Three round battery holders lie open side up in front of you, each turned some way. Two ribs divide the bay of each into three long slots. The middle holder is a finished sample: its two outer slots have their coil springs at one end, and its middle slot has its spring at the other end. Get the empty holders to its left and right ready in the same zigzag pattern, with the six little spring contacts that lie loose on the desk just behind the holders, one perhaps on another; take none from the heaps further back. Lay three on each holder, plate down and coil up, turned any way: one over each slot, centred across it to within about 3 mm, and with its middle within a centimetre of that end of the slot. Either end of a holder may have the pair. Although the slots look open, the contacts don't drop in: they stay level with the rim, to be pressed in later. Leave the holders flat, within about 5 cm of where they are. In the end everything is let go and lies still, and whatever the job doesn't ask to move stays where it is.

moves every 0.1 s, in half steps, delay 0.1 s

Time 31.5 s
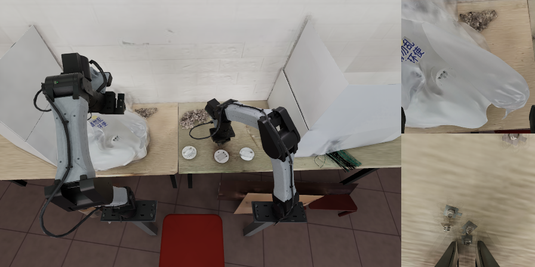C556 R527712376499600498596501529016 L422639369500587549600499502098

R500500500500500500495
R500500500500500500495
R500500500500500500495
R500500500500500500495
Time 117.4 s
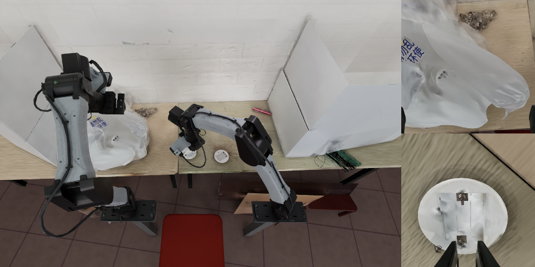C556 R493707366499600500432499573016 L422639369500587549600499502098

R498514489
R500516492497500495500
R500516492
R500516492
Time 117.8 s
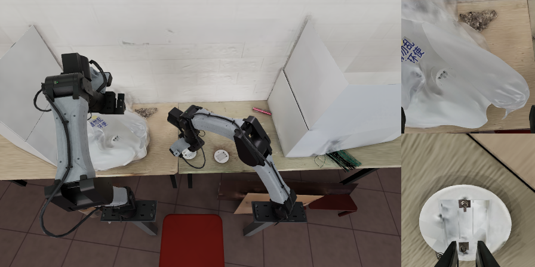C556 R493708365500600499432501573016 L422639369500587549600499502098

R500512492498498498500
R500514492
R500518490497498495500
R502522490497498495500
R502524490497498495500
R503528488497498493500
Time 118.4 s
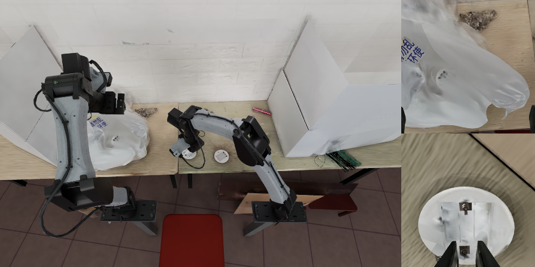C556 R493709365501600499432502573016 L422639369500587549600499502098

R505532489495498493500
R505534489495498493500
R505538487495498493500
R500500500500500500500
hold
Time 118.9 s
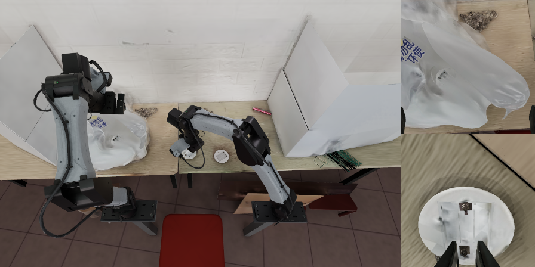C556 R493709365501600499432502573016 L422639369500587549600499502098

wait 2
R498502498500500500495
R498502498500500500495
R500502498500500500495
R500502500500500500495
R500502498500500500495
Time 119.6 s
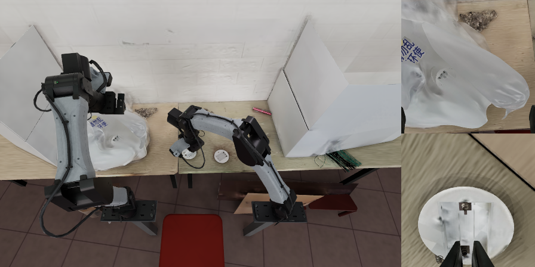C556 R493709365501600499432502573009 L422639369500587549600499502098

R500502498500500500495
R500502498500500500495
R500502500500500500495
R500502500500500500495
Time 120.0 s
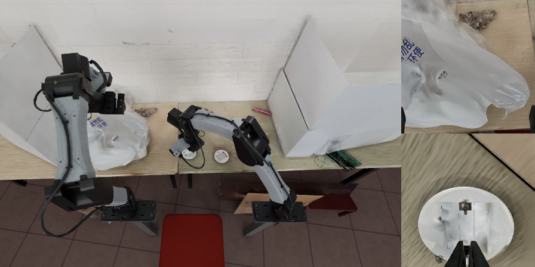C556 R493709365501600499432502573006 L422639369500587549600499502098

R498480502503500505507
R493458505506500510500
R493456505508500510500
R493452505508500510500
R490450506508500510500
R490448508508500512500
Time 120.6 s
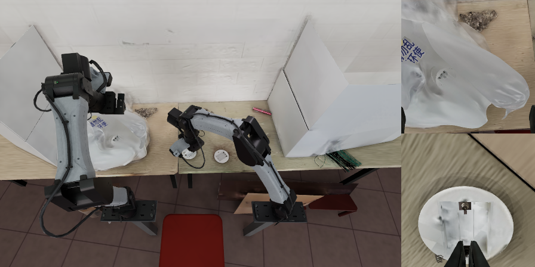C556 R493709365501600499432502573006 L422639369500587549600499502098

R487448513508500512500
R486450515508500510500
R486458515508498510500
R491472512505498505500
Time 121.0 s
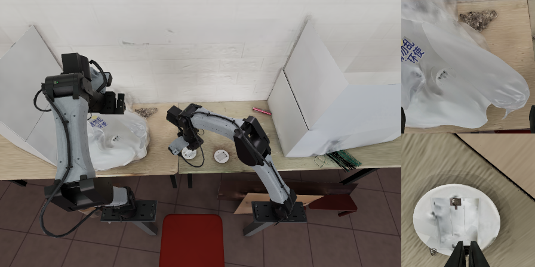C556 R491706366499600501432499573006 L422639369500587549600499502098

R498490508502498500500
R501498506
R503510505498498498500
R506512501
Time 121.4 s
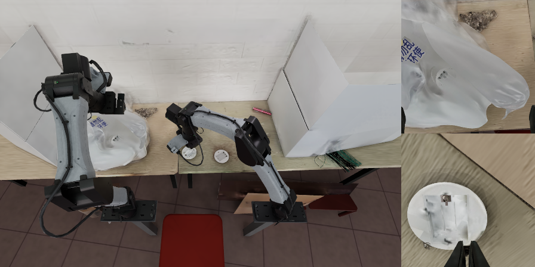C556 R490704367497600502432497573006 L422639369500587549600499502098

R506516501
R506514501499498496500
R506514501499498496500
R506518501
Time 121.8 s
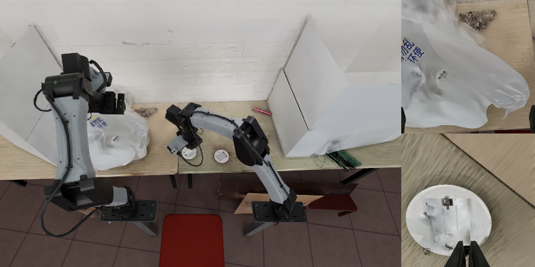C556 R491706367499600501432499573006 L422639369500587549600499502098

R506514501
R503506503
R503504503
R503504503
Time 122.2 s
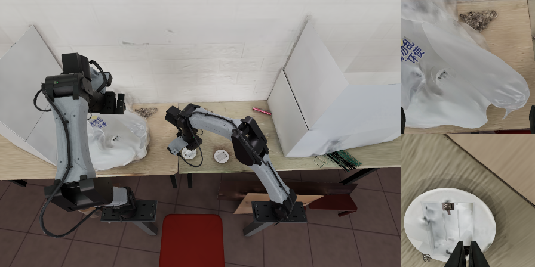C556 R491708367500600500432500573006 L422639369500587549600499502098

R503504503
R503504503
R503504503
R503504503
R503504503
R504502501
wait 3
R504502501
hold
